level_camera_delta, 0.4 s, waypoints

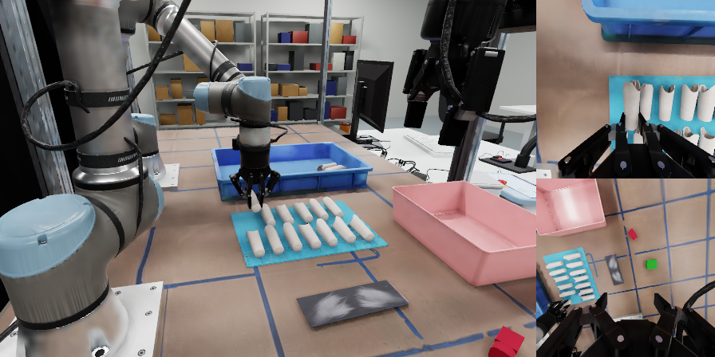R 204 98 384, -7 100 0, 1 0 -100, 87. L -33 377 751, -1 100 2, 96 0 27, 26. Camera 448, 0 37 93, 100 -1 0

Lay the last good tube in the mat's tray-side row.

R500500500 L497511493500502500475
